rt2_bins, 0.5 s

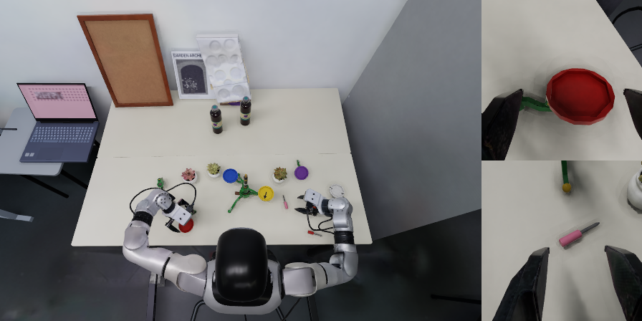R 278 -213 74, 24 72 -65, 94 -33 -2, 45. L 199 232 51, -29 -41 -86, -83 55 2, 81. Camera -9 14 1030, 44 1 -90, 3 -100 1

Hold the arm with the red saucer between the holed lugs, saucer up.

0 89 93 110 119 128 132 115 154 93 138 111 105 147 0
